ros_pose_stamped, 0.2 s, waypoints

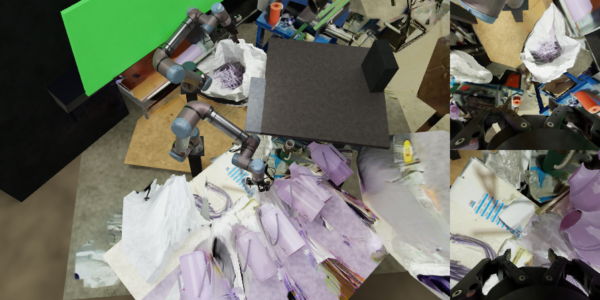R 409 -706 477, 9 -8 -99, 94 -33 11, 88. L 370 332 724, 48 1 -88, 1 100 2, 88. Camera 122 -1442 2481, 4 45 -89, 100 -8 1
right_pose: {position: {x: 0.4087, y: -0.7058, z: 0.4771}, orientation: {x: 0.814, y: 0.577, z: 0.013, w: 0.059}}
right_gripper: {position: 0.0876}
left_pose: {position: {x: 0.3697, y: 0.3319, z: 0.7242}, orientation: {x: 0.008, y: 0.968, z: 0.007, w: 0.249}}
left_gripper: {position: 0.0876}

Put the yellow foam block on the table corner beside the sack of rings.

right_pose: {position: {x: 0.3726, y: -0.7630, z: 0.4273}, orientation: {x: 0.884, y: 0.466, z: 0.012, w: 0.033}}
